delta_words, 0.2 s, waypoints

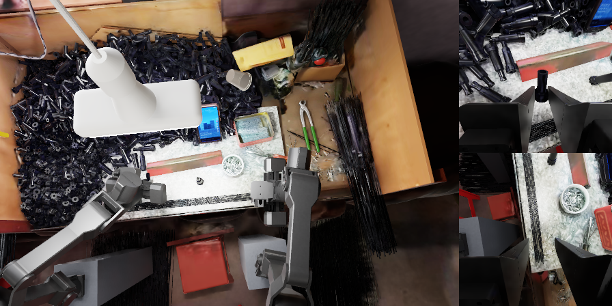R 105 876 97, -32 94 7, 2 -6 100, 34. L -263 932 137, 23 83 51, 97 -18 -14, 14. Camera 1006, 0 97 24, 100 0 0

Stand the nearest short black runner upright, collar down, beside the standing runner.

R right 0 open 1 L right 49 down 6 away 3 tipaway 16 cw 10 tipleft 1 close 6
